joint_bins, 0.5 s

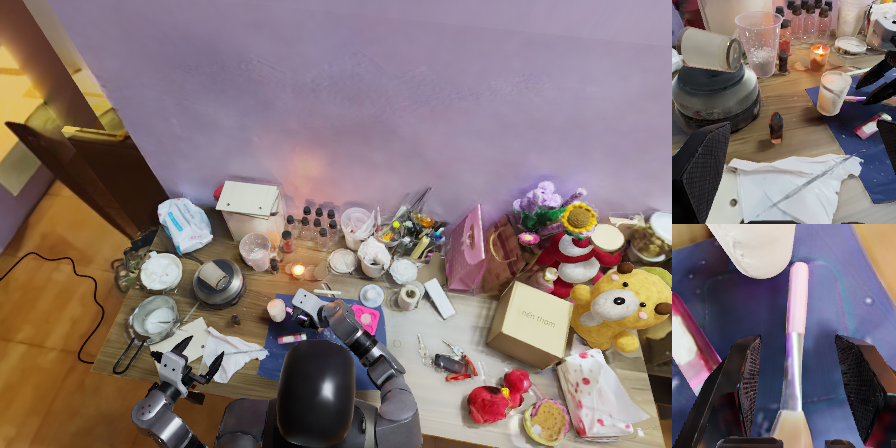R joints -51 -4 35 10 0 63 37, 299 79 20, 23 59 -77, 92 -38 -2, 40. L joints 16 18 74 -38 -19 45 -84, 162 280 162, 89 -36 -28, -37 -93 3, 82. Camera -81 -23 1080, 54 2 -84, 6 -100 1

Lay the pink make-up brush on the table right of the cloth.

133 129 129 141 127 112 125 123 128 128 128 128 128 128 128 255
